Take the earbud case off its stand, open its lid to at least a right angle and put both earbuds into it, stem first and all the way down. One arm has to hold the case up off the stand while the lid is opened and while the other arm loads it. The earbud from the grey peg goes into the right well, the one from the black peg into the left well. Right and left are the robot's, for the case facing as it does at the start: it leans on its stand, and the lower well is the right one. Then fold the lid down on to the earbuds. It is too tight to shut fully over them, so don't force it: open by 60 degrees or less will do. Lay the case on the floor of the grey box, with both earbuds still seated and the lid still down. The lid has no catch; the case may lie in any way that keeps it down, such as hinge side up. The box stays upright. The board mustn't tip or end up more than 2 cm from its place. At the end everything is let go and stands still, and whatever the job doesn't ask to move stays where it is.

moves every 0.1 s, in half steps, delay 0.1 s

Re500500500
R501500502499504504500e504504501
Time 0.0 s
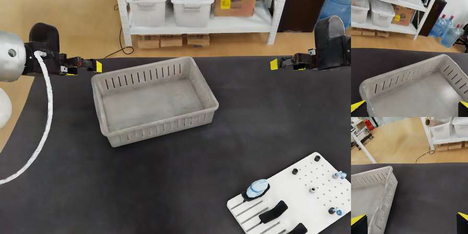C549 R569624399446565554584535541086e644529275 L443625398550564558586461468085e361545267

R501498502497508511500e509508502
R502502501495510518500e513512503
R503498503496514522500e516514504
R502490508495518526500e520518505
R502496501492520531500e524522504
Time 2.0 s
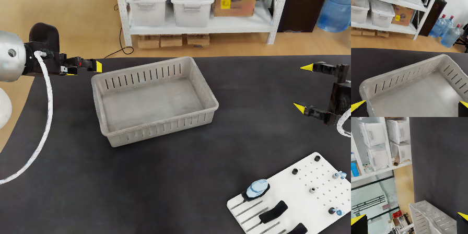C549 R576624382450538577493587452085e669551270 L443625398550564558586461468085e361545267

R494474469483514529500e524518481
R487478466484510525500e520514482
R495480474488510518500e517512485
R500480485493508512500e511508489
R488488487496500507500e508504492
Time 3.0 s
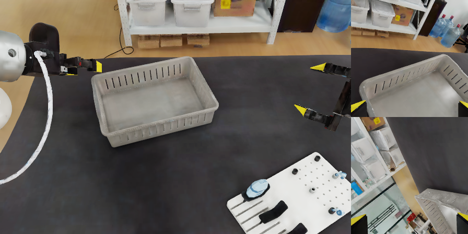C549 R574618374450539577468574441085e675555266 L443625398550564558586461468085e361545267

hold
hold
hold
hold
hold
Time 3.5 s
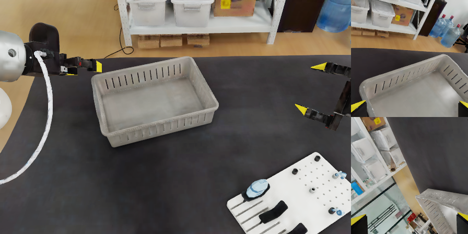C549 R574618374450539577467574442085e675555266 L443625398550564558586461468085e361545267

L515496500502502499500e504500505
L555484497505508496500e512502520
L617472489509514494500e525502539
L679462472512522491500e543504559
L726462447514530492500e562502574
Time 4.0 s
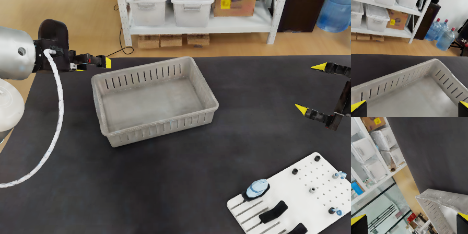C549 R574618374450539577467574442085e675555266 L454621399554559560584461463085e365546271

L757472416511536495500e582498581
L774490380509540502500e602492586
L686496408505528503500e573494555
L684512384502530508500e585490552
L670538364505528519500e608486555
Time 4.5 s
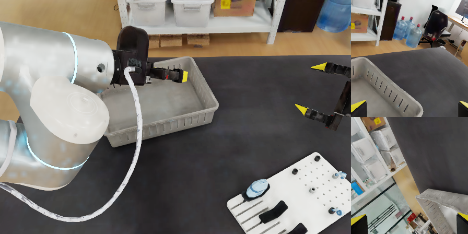C549 R574618374450539577467574442085e675555266 L499618383566555552574466442085e382545287

L705558303505542528500e640482557
L648538350503534518500e596486534
L609552354502530522500e598486525
L574574351508528535500e613484519
L581586316509538541500e631482516
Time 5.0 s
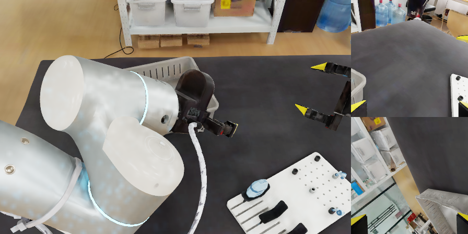C549 R574618374450539577467574442085e675555266 L526630353562566542566484427085e404542295

L561576330508536537500e618484507
L533562371505528532500e593488499
L519538416503520520500e560492498
L518512458502510508500e529496498
L506504486
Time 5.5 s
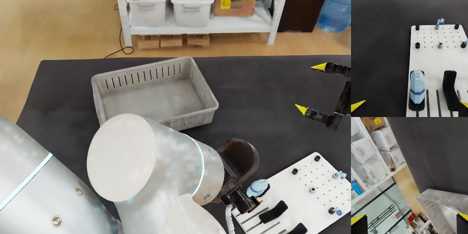C549 R574618374450539577467574442085e675555266 L535644325552579533551503414085e425539297

L503502495
hold
hold
hold
R492502494491496496460 L512526507504500491460
R486502487481492493460 L523552516510502483460
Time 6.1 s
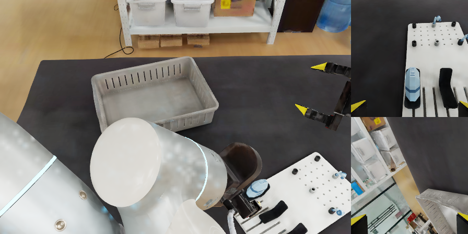C549 R573618372450541576471575441079e676557266 L536643324553577535550505413078e426541299

R504492515484504509469 L504576507497500490470
R492492508485498504488 L500588506494496491490
R480496489482490495500 L516560514501498487500
R479492498483492498500 L513572511497498490500e504616546
R485494504492496500500 L502552508
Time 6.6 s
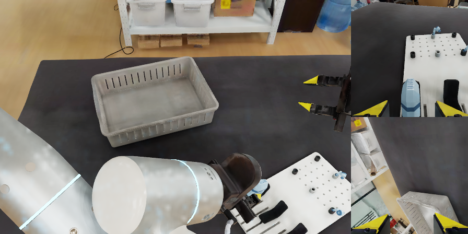C549 R572619370449555566478566428042e678571275 L542653328563568539549504413043e425567314

R481494497489494497500 L506538507498498499500
R480498487482492495500 L513526509501500498500
R478494494482492496500 L513526511501498496500
R485498500491496496500 L504522507
R488498501493498498500 L504520505
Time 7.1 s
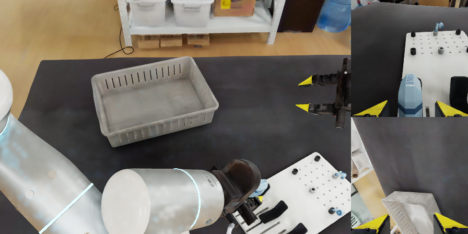C549 R569618368448564556485558420042e674575283 L544659329565565539550503413043e427579318

R488500495493496498500 L506514507502500499500
R489500497493496498500 L506512507
R491502496493496498500 L504514505
R489500497493496498500 L504512507499500498500
R491500496493496498500 L506512507
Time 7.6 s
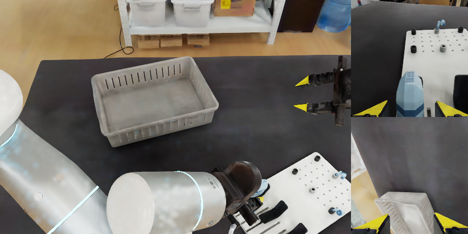C549 R568618367448569551488553416042e671576287 L546661330565564540550503413043e428583319

R491500496495496497500 L504514505
R492500500 L503510503500500500460
R494500500 L501506502502500499460
R496500499 L498504501500500500472
R496502499 L498506501498500501478
